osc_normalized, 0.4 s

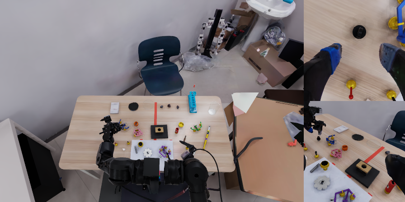R 161 -92 284, 76 64 -8, 64 -76 9, 91. L 349 316 65, 31 14 -94, 41 -91 0, 46. Camera -139 9 1249, 53 2 -85, 1 -100 -2

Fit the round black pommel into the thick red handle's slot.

[0.000, 0.000, 0.000, 0.000, 0.000, 0.000, -1.00, 0.007, -0.003, -0.013, 0.000, 0.000, 0.000, 0.01]
